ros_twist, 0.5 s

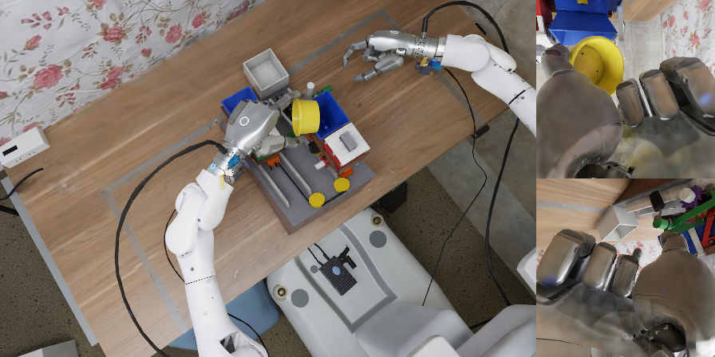R 590 -224 182, 4 74 -67, -100 5 0, 35, tips -63 -139 237, -60 -183 237, -29 -143 139, -8 -143 134, 11 -149 126. L 526 13 321, -5 -71 -70, 77 -48 42, 75, tips -74 126 221, -77 218 222, -33 153 124, -12 156 120, 8 161 112. Camera 275 271 1205, 20 -14 -97, -58 -81 0

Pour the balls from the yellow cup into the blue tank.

right_twist: {linear: {x: 0.000, y: 0.000, z: 0.000}, angular: {x: 0.00, y: 0.00, z: 0.00}}
right_gripper: {position: 0.037}
right_thumb: {thumb_x: 0.000, thumb_y: 0.000, thumb_z: 0.000}
right_index: {index_x: 0.000, index_y: 0.000, index_z: 0.000}
right_middle: {middle_x: 0.000, middle_y: 0.000, middle_z: 0.000}
right_ring: {ring_x: 0.000, ring_y: 0.000, ring_z: 0.000}
right_little: {little_x: 0.000, little_y: 0.000, little_z: 0.000}
left_twist: {linear: {x: 0.052, y: 0.243, z: -0.100}, angular: {x: 0.94, y: -0.45, z: 0.08}}
left_gripper: {position: 0.033}
left_thumb: {thumb_x: 0.000, thumb_y: 0.000, thumb_z: 0.000}
left_index: {index_x: 0.000, index_y: 0.000, index_z: 0.000}
left_middle: {middle_x: 0.000, middle_y: 0.000, middle_z: 0.000}
left_ring: {ring_x: 0.000, ring_y: 0.000, ring_z: 0.000}
left_little: {little_x: 0.000, little_y: 0.000, little_z: 0.000}
